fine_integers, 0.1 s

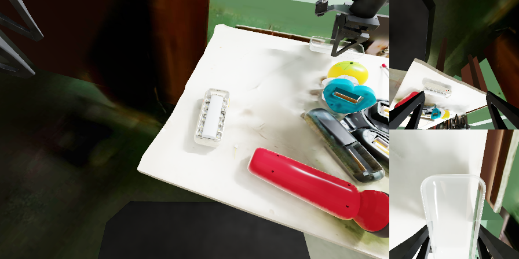R 676 -375 19, -1 0 -100, 94 -33 -1, 54. L 435 261 175, 9 -30 -95, 95 30 0, 84. Base. Camera 218 26 326, 51 0 -86, 0 -100 0
67642,-37524,1932,-25623,-18093,98,5432,43549,26118,17513,17002,23125,-2743,8372,0,0,0

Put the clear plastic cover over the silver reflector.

67821,-37260,4498,-25627,-18037,15,4894,43544,26096,17530,16991,23107,-2755,8496,-3,1,4
